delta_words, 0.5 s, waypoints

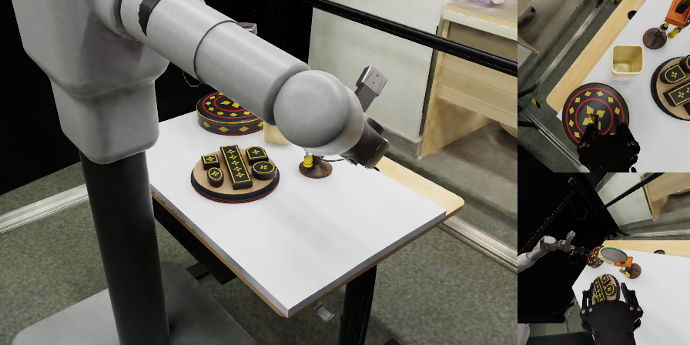R 121 562 1051, -18 37 91, 75 65 -11, 62. L -71 667 1445, 45 89 -3, -22 7 -97, 35. Camera 783, 0 55 83, 100 0 0

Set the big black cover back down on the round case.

R right 0 open 1 L left 6 up 4 away 44 tipnear 4 ccw 28 tipright 6 close 1
